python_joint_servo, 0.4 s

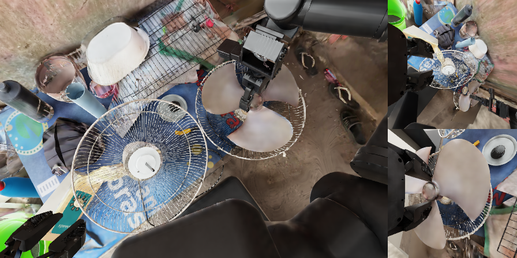R joints -121 -70 132 -101 -146 77 -48, 293 -382 129, -16 -7 -98, 29 -96 2, 65. L joints 58 81 96 -145 132 75 13, 262 202 314, 35 -48 -80, -75 -66 7, 39. Camera 157 -37 793, 24 -17 -95, -57 -82 1
right.servo_j([-2.119, -1.229, 2.301, -1.767, -2.551, 1.344, -0.845])
right.gripper.move(0.065)
left.servo_j([1.007, 1.409, 1.678, -2.538, 2.303, 1.300, 0.234])
left.gripper.move(0.039)

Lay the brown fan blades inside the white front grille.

right.servo_j([-2.052, -1.160, 2.289, -1.664, -2.511, 1.366, -0.760])
right.gripper.move(0.054)
left.gripper.move(0.040)
